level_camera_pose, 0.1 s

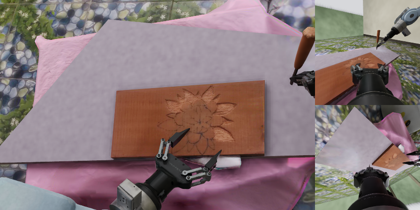R 74 791 344, -52 75 41, -81 -27 -53, 3. L -125 792 223, 57 43 70, 78 0 -63, 85. Camera 875, -26 90 36, 96 28 0
R519698336448575541419473447003 L469698306557543570578500437085

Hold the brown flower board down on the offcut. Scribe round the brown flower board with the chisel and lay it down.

R518697337447574541415450482000 L469695307557542571578500437104
